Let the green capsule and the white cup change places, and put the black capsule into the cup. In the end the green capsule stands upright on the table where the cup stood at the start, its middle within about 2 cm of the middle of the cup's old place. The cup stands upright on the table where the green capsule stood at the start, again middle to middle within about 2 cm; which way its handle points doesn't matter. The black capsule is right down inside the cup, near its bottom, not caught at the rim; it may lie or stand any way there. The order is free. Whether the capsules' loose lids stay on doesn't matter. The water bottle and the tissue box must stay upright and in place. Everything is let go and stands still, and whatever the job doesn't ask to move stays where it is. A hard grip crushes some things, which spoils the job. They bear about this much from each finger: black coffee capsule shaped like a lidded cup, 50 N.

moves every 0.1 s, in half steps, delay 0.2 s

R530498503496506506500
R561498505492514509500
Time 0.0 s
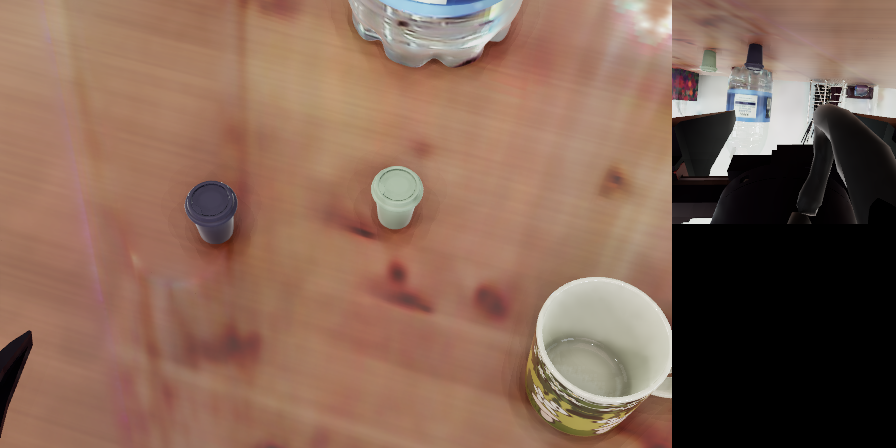C560 R450626312544538581411509545088

R571488512494514508500
R572484514496512508500
R571486512496512508500
R571488512494514508485
R573490511492514509485
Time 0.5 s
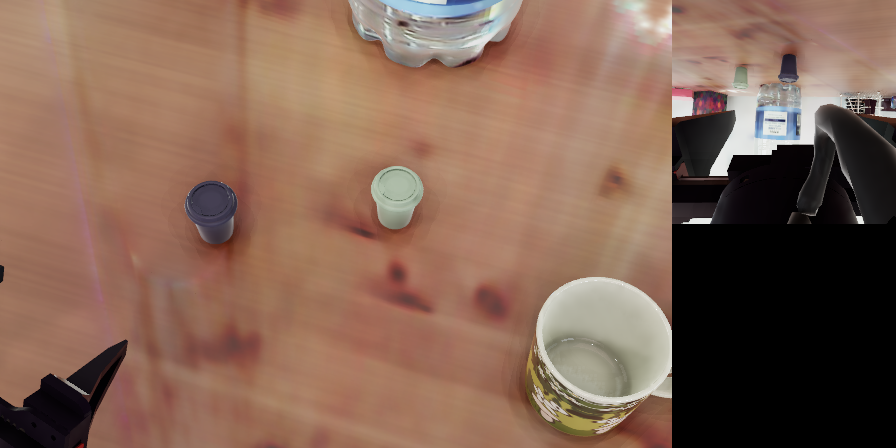C560 R466626312551549571417504556088

R575492509492516509491
R544496506496508506500
R546496506496510506489
R561498505492514509489
R573498505489516512494
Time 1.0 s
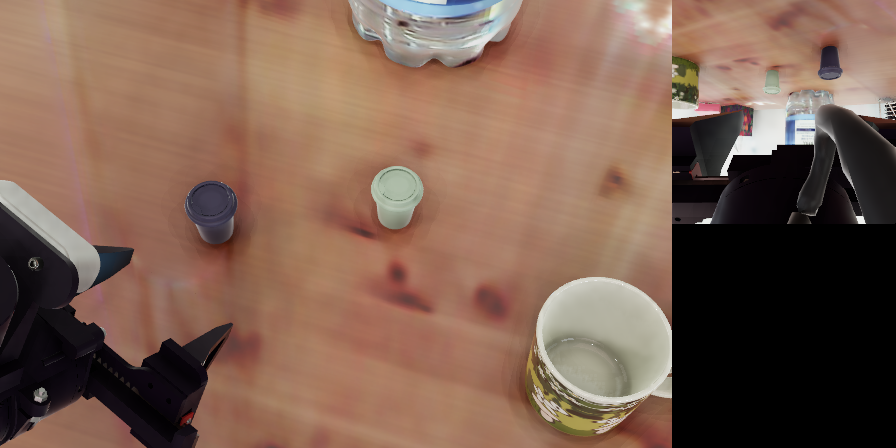C560 R481625314555556562424502565071

R545502502492512509500
R544504500492512509488
R559504501491514511488
R573500503490518514494
R542502501492512509500
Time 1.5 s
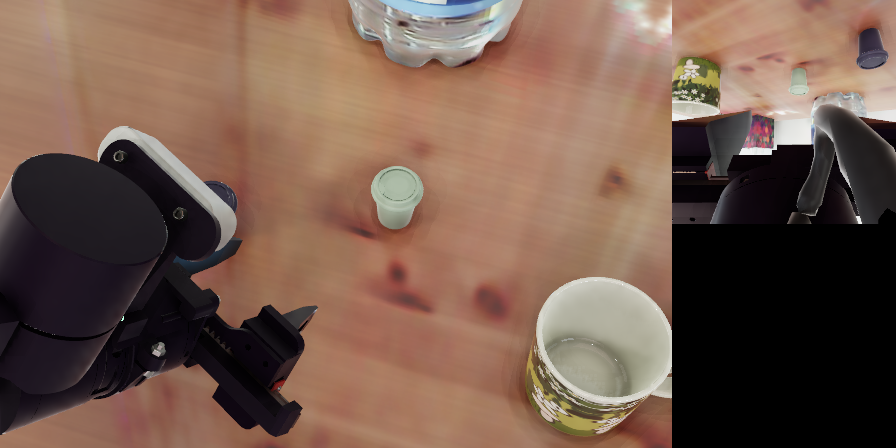C560 R496624316556564552431501573056

R542506499492512509489
R559506501490516514489
R573502503490518514493
R542506499493512511500
R541508497491512511500
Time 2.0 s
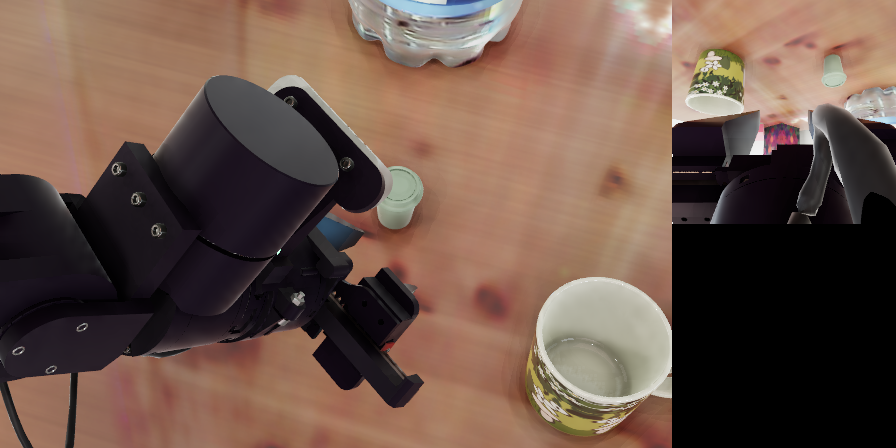C560 R511623317557571541441501580042

R558506502490516514500
R566506501489518512500
R539510498491512511500
R530510496491510511500
R533508498492510509500
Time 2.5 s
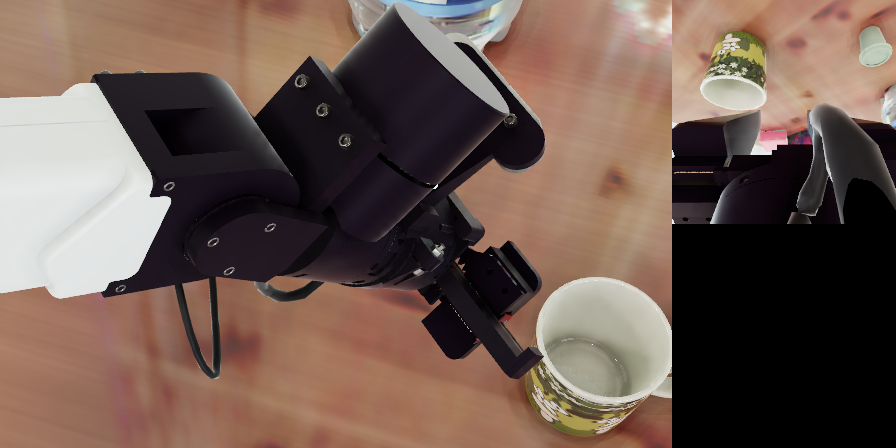C560 R525623318555577531450502587041

R531510498492510509500
R525510498494508508500
R518510498494506508500
R516510497496506506500
R511510496496506506500
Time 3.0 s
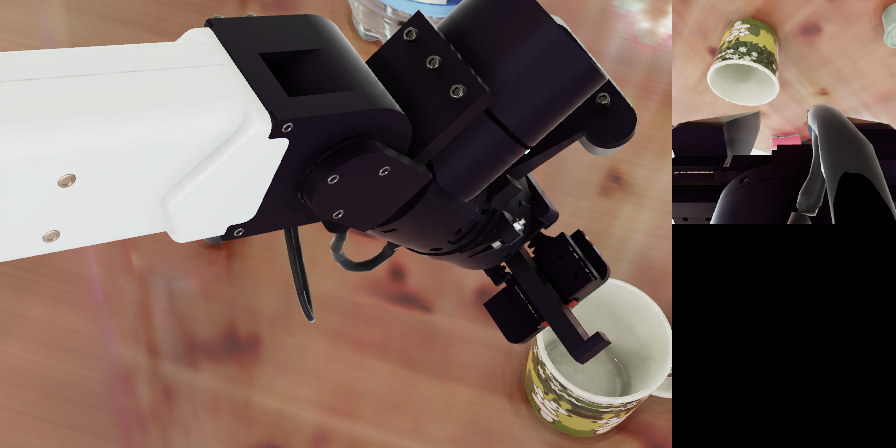C560 R533622319553581524456503590041

R511508496496506506500
R514508497496504506500
R514510497496504506500
R508512497497502503500
R499510498
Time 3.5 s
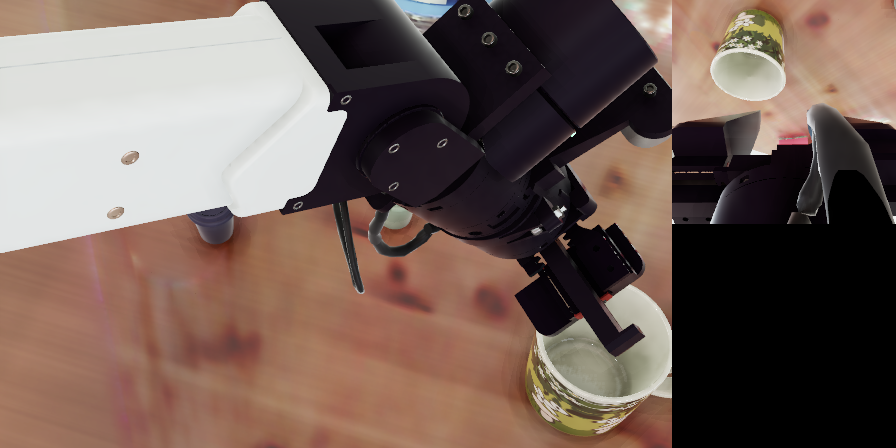C560 R536622319552583521459503591041

R499510498
R499508498
R499508498
R499508498
R499506498
R500504500
hold
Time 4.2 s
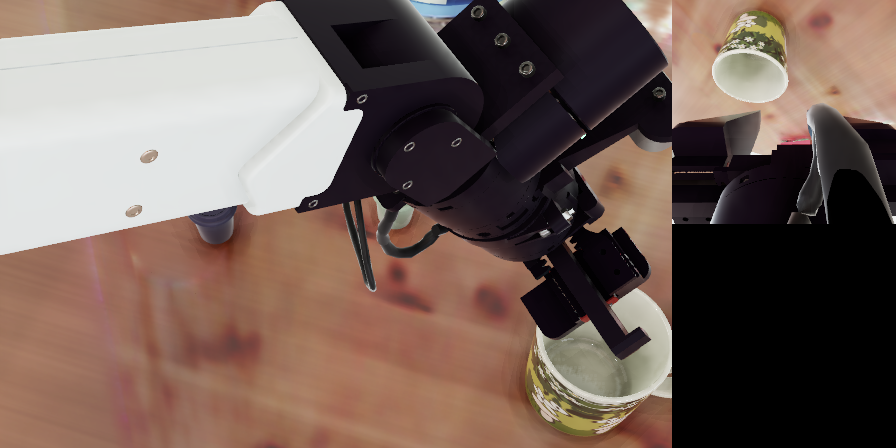C560 R537623319551584520459504591041

hold
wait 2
R505530503
R510560505499502503500
R508548504
R508538506
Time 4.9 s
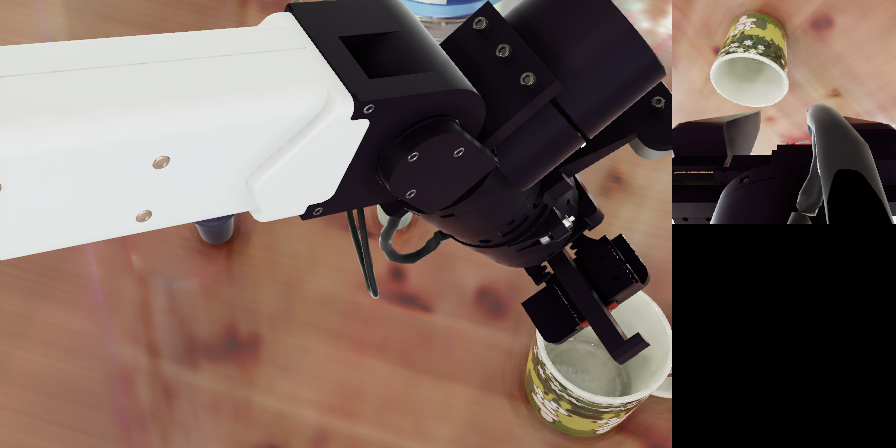C560 R538627319551584519460504591041

R511536507
R508546506
R506528504
R503512503
R503508501
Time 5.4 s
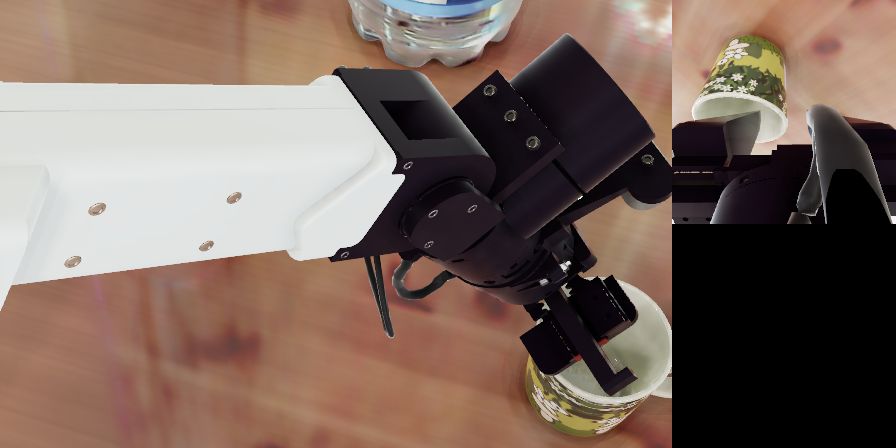C560 R539638319550585518460504592041

R501508502500500500460
R501504502500500500460
R498502501500500500473
R496502501500500500492
R497502503500498500492
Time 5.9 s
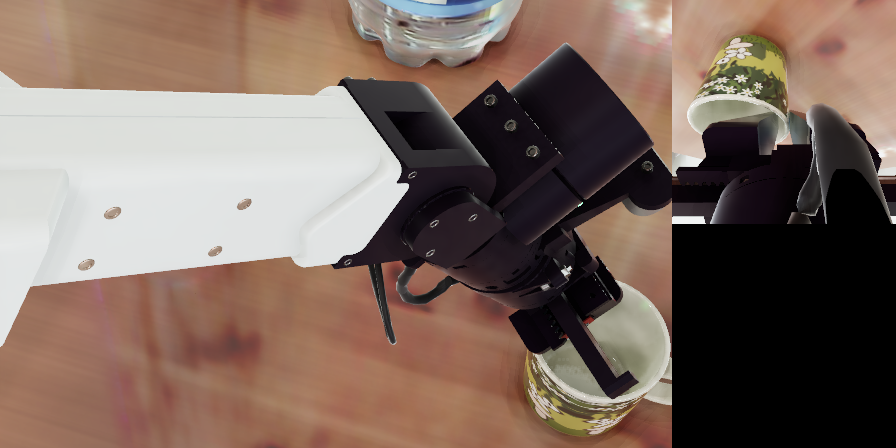C560 R540639319551584518461505592009

R497502503501498502492
R496494501
R496484501
R498470501
R502456499
